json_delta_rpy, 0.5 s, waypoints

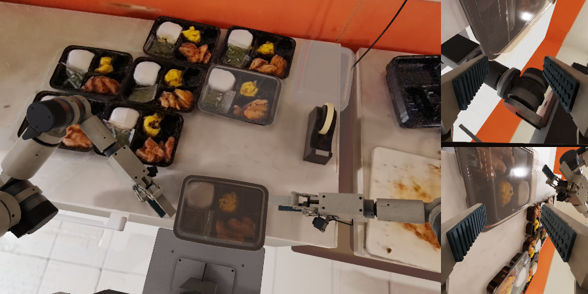R 314 -170 120, -1 86 -51, -1 51 86, 55. L 252 86 98, -56 -72 -42, 1 -51 86, 55. Camera 192 -61 764, 35 7 -94, 17 -98 -1

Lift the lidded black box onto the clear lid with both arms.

{"right": {"position": {"x": -1.5, "y": 12.0, "z": -62.8}, "rotation": {"roll": 0.0, "pitch": 0.0, "yaw": 0.1}}, "left": {"position": {"x": 2.0, "y": -8.4, "z": -40.7}, "rotation": {"roll": 0.0, "pitch": 0.0, "yaw": -0.1}}}
